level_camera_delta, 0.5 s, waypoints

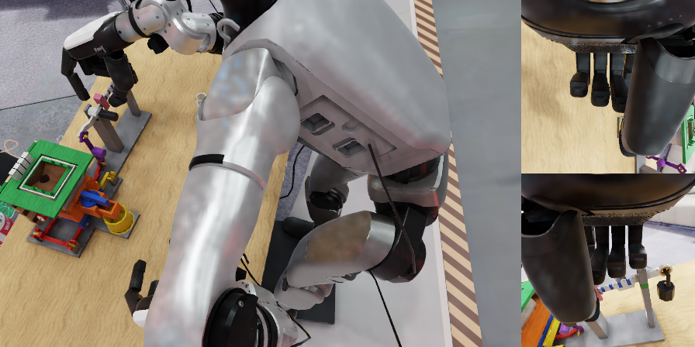R -306 562 481, -13 90 -42, -96 -1 28, 40, tips 6 81 206, -10 174 199, -14 79 131, -32 79 122, -51 87 115. L -162 601 190, -41 7 91, 79 -48 39, 60, tips -52 -76 189, -71 -190 183, -50 -79 119, -66 -78 108, -83 -83 96. Camera 879, 0 87 49, 100 0 0

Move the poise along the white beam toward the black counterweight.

R500500500501499500460t499517504i501483499m500500500r500500500 L500500500500500500502t500500500i500500500m500500500
